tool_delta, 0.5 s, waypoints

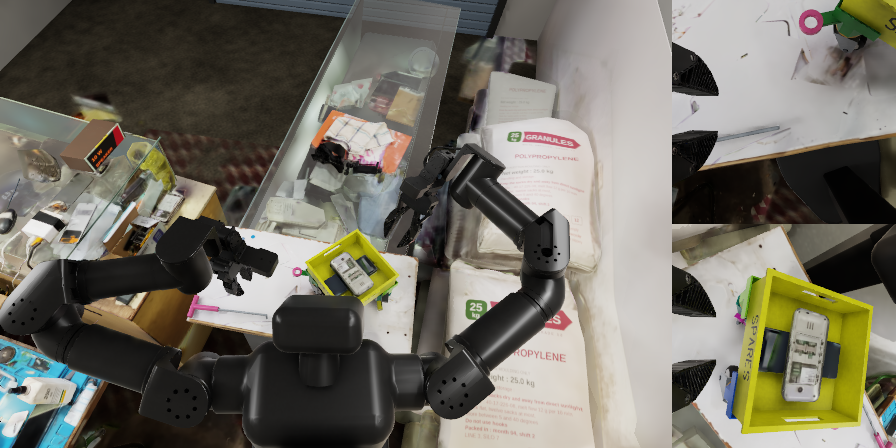R 186 927 561, -40 82 -41, -72 0 69, 38. L -215 945 431, 7 100 -1, -36 1 -93, 32. Camera 1091, 2 84 55, 100 -3 0

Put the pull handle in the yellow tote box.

R500501500500500500499 L413547572501502479499
